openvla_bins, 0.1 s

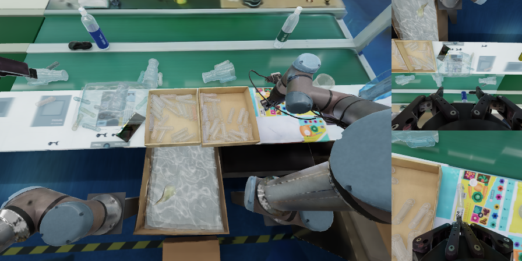R 366 -115 803, -1 36 93, 97 -21 10, 0. L -460 -144 401, -4 -14 99, -100 4 -3, 88. Camera 755, 2 -36 -93

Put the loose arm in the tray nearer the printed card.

127 125 129 128 128 128 108 128 128 128 128 128 128 255
